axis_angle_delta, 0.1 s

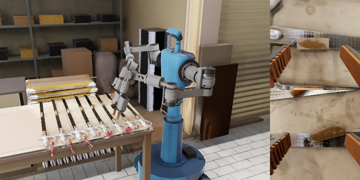R 447 -213 42, 50 12 -86, 0 -99 -14, 61. L 524 146 45, 31 -2 -95, 12 -99 6, 56. Camera 950 1673 806, -32 -88 -34, -94 35 0

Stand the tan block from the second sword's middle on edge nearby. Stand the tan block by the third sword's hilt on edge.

right position: 0.2 -0.1 -0.1; rotation: -0.48 -0.10 0.87 4.1
left position: 0.1 0.1 0.0; rotation: 0.50 -0.29 -0.81 1.9; gripper: 5.7
